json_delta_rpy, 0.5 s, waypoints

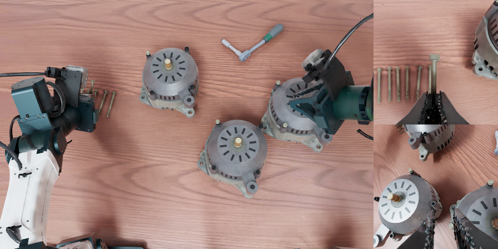R 303 -147 238, 31 69 -65, 78 -57 -24, 18. L 339 286 150, 71 -16 -68, -17 -98 6, 3. Camera -3 1 921, 35 8 -93, 5 -100 -7

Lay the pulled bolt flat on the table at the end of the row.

{"right": {"position": {"x": -0.5, "y": -74.9, "z": -30.9}, "rotation": {"roll": -6.0, "pitch": -9.3, "yaw": -18.0}}, "left": {"position": {"x": 50.6, "y": 118.8, "z": -69.8}, "rotation": {"roll": 5.3, "pitch": 18.0, "yaw": 4.5}, "grip": 0.00}}
